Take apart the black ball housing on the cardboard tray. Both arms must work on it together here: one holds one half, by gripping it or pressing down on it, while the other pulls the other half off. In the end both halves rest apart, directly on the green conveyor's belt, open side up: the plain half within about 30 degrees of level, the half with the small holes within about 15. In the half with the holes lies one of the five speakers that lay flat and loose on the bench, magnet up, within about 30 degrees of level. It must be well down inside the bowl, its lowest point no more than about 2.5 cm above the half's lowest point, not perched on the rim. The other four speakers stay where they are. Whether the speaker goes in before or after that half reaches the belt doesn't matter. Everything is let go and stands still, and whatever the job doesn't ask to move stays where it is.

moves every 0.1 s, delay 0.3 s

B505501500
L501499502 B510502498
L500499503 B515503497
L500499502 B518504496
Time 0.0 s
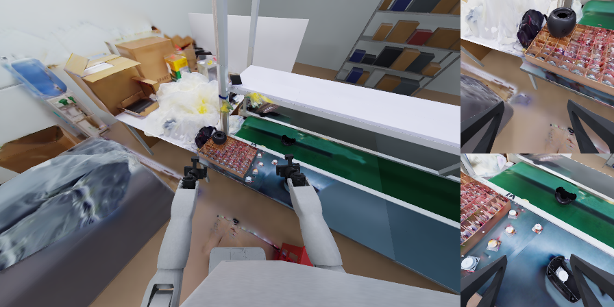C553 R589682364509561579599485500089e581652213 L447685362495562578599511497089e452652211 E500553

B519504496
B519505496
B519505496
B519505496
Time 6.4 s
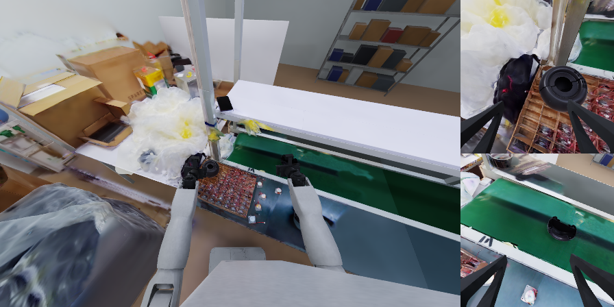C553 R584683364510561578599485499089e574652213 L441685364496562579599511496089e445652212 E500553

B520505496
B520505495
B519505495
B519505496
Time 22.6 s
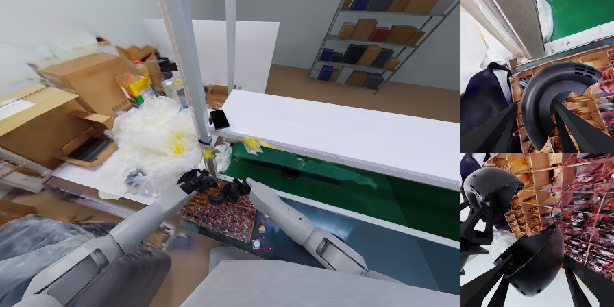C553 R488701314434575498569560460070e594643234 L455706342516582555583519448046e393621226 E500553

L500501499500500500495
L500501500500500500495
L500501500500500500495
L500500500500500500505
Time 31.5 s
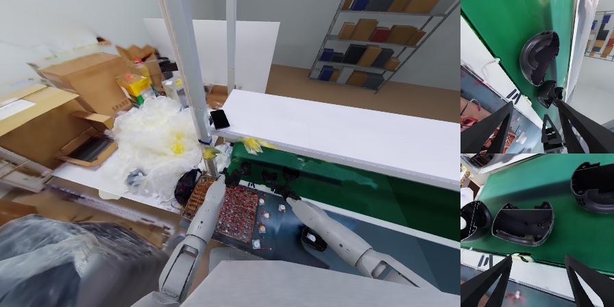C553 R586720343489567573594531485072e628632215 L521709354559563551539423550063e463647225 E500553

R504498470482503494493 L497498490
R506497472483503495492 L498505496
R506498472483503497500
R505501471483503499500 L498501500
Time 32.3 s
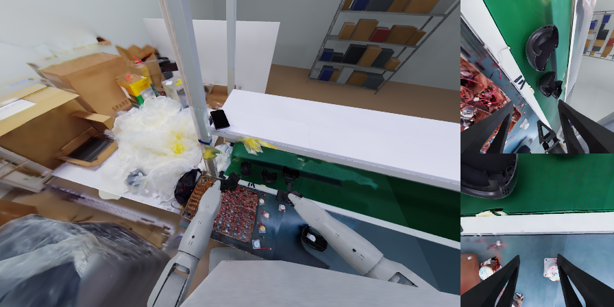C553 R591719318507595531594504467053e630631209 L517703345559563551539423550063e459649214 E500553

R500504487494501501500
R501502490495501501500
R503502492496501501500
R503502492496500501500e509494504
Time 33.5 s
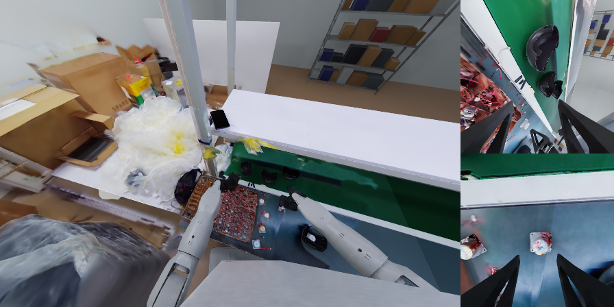C553 R591722307505599513593500464053e632630208 L517703345559563551539423550063e458649214 E500553

R501499501
hold
hold
hold
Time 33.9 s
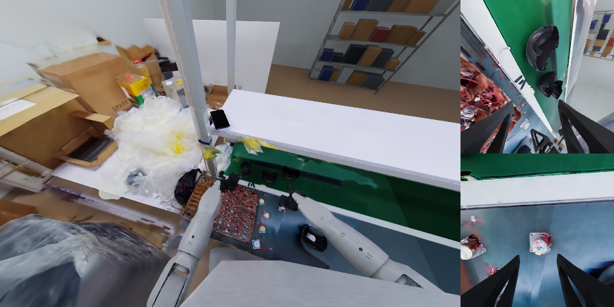C553 R592722308505599513593500464053e633630209 L517703345559563551539423550063e458649214 E500553

R501505499
R502509497499500501500
R503513496
R502513496
R500514498e502498506
R500513500e502498508
R501510503
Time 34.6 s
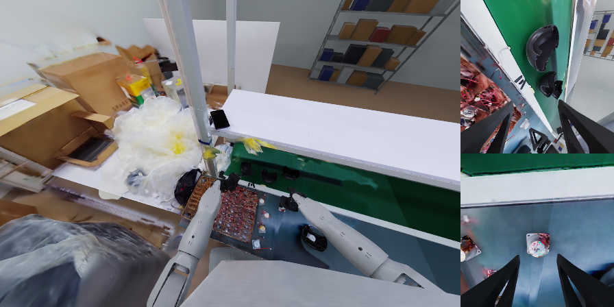C553 R593725306504599512593500464053e633629209 L517703345559563551539423550063e458649214 E500553

R505505505
R501505504
R499507502
R500507502
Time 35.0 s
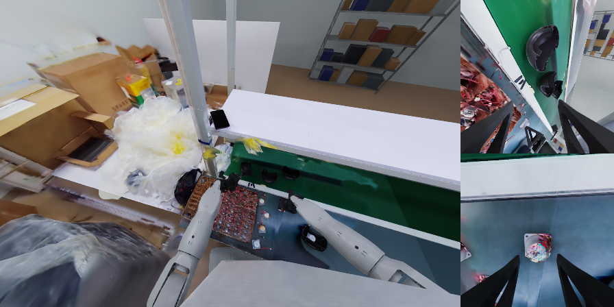C553 R593730306504599511593500464053e633629211 L517703345559563551539423550063e458649214 E500553

R498507501
R497506501e500500505
R497504501500500500495e501499505
R499501502500500500495
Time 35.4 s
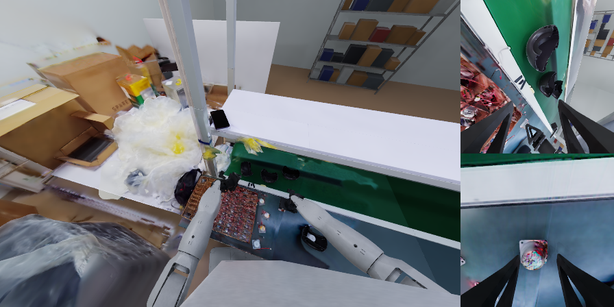C553 R594732306505599512593500464053e633629212 L517703345559563551539423550063e458649214 E500553

R501499503501500500490
R501499502501500500490
R501500501500500500490
R500500500500500501490
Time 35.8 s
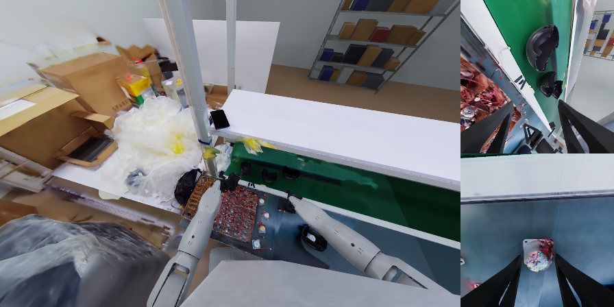C553 R592733306505599511594500465046e632630213 L517703345559563551539423550063e458649214 E500553

R500500501500500500490
R500500501500500500490
R500500500500500500495
R500500500500500500495
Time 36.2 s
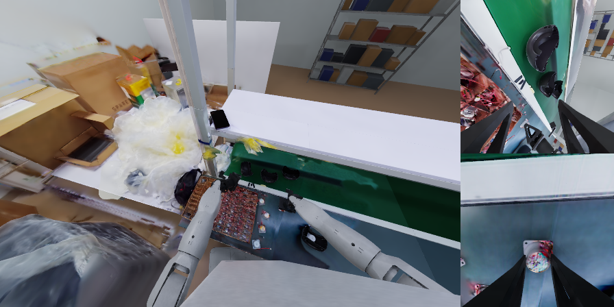C553 R593733306504599512594500465034e632629213 L517703345559563551539423550063e458649214 E500553

R500500500500500500495
R500500500500500500505
hold
hold
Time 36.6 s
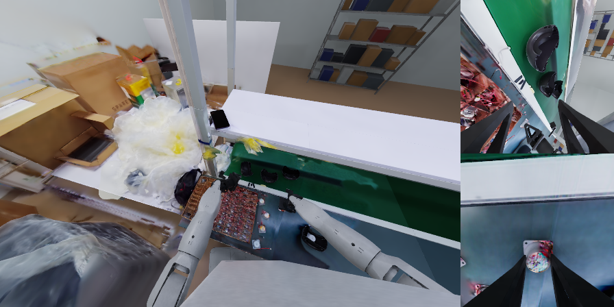C553 R593733307504599512594500465034e633629213 L517703345559563551539423550063e458649214 E500553

R500491500
R500481500
R495472516
R491471531
R487477540
R483481544
R484488535e492500531
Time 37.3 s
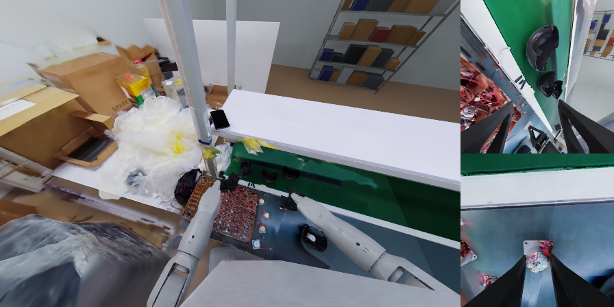C553 R593726309505599511593499465034e634628214 L517703345559563551539423550063e458649214 E500553

R486492532e499493537
R488492534500501500500
R496488539
R496486545
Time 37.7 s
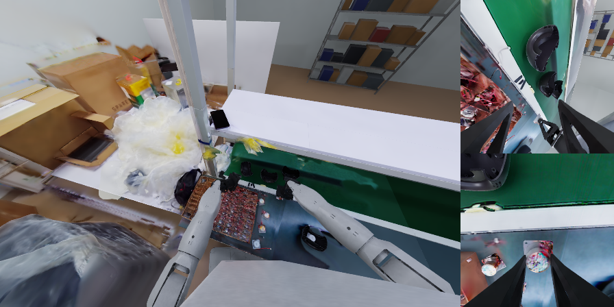C553 R585720323503599511594501465034e630629227 L517703345559563551539423550063e458649214 E500553

R493489544
R491494536
R482496532
R481497532e482495532
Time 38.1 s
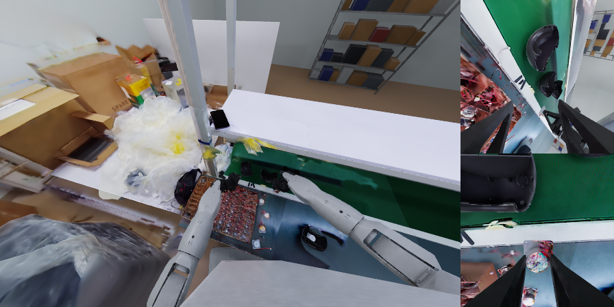C553 R586717338506599512593499463034e628626240 L517703345559563551539423550063e458649214 E500553

R486499530e485493532
R492496524
R495493524
R493499518
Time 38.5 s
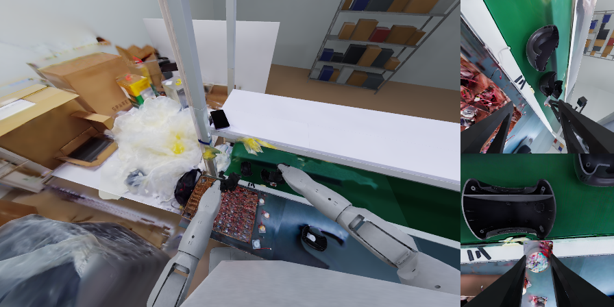C553 R579718348505599510593499464034e621625250 L517703345559563551539423550063e458649214 E500553

R494503514e493493518
R490503511500500501500e496491517
R493500511
R499495515
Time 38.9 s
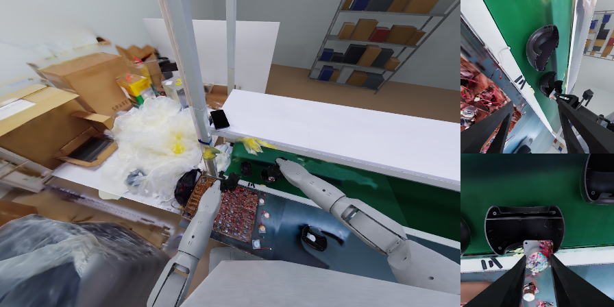C553 R579716356505599512593499463034e618623257 L517703345559563551539423550063e458649214 E500553

R497496512
R495500508e497493512
R493501508e497492513
R496499509
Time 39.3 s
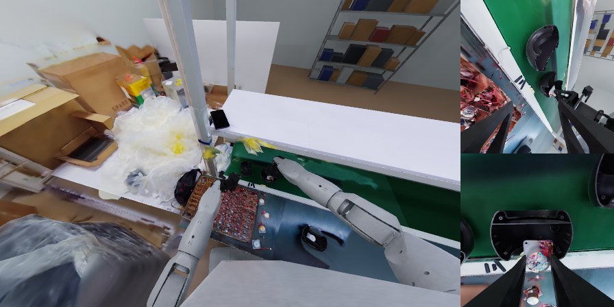C553 R578716360505599512593500462034e617621262 L517703345559563551539423550063e458649214 E500553

R499496508
R499498504
R497501500
R497501500
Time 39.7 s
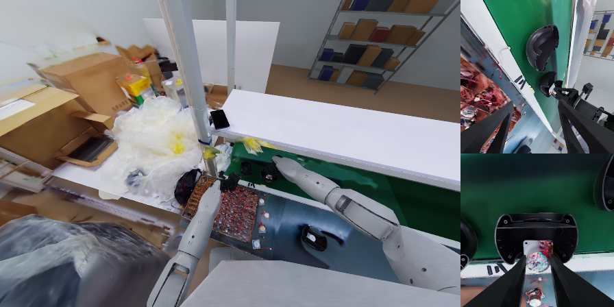C553 R577716362505599512593500463034e616620265 L517703345559563551539423550063e458649214 E500553

R497501499
R498501499
hold
hold
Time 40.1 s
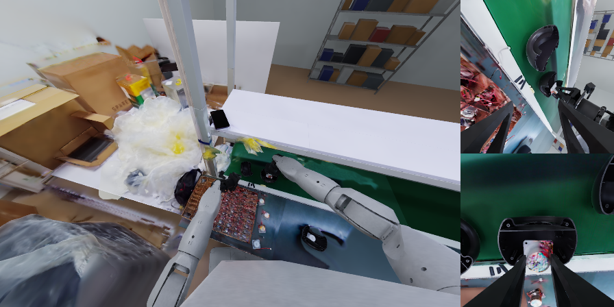C553 R576716362505599512593500463034e615619265 L517703345559563551539423550063e458649214 E500553

R501503503499500501500
R503506506498499502500
R503509504
R501508503
R500511501e496496508
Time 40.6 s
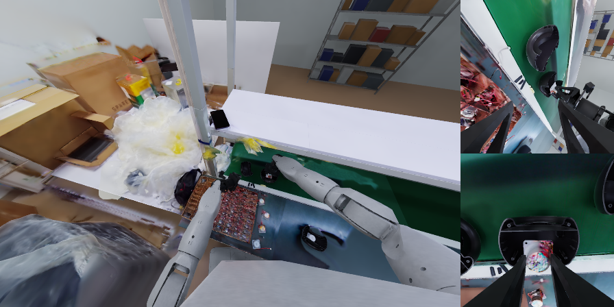C553 R576718362503599510593501463034e615619266 L517703345559563551539423550063e458649214 E500553

R499514499e495496509
R501514502
R501511505
R499509504
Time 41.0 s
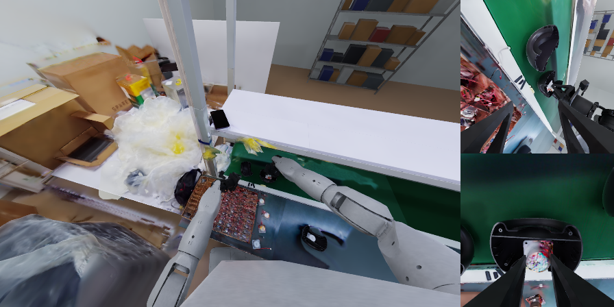C553 R576723361503600509594501465034e612619268 L517703345559563551539423550063e458649214 E500553

R499509502
R499509501
R501508501
R500506501
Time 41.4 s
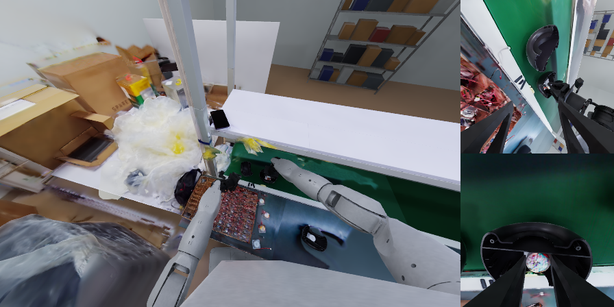C553 R576727363502599510593502463034e609620269 L517703345559563551539423550063e458649214 E500553

R500506501
R500507501e495497506
R500506501e496497506
R501501503
